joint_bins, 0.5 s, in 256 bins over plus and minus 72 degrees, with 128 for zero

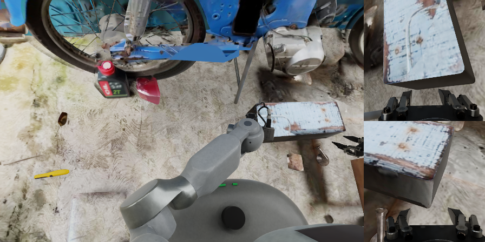R joints -59 39 14 39 28 7 -44, 377 -590 59, 58 25 -78, 40 -92 0, 66. L joints 40 -86 28 -68 39 28 30, 450 -175 98, 43 -43 -80, -87 5 -49, 46. Camera 161 204 934, 33 -9 -94, -3 -100 9

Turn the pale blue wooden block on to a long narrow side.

129 129 127 128 127 128 129 171 134 129 122 125 121 130 125 121
